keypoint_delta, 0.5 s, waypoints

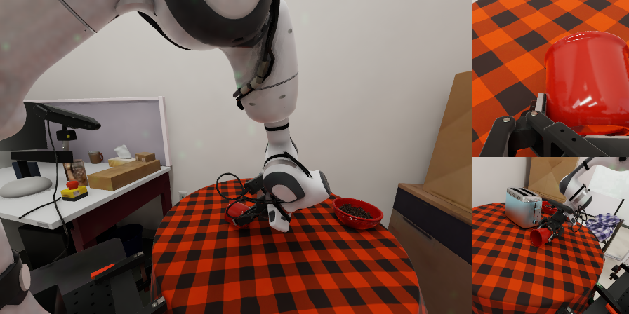R 18 383 572, -65 61 46, 60 2 80, 85. Camera 422, 0 25 97, 100 1 0

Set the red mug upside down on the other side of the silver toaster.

R494432516542528515478509460
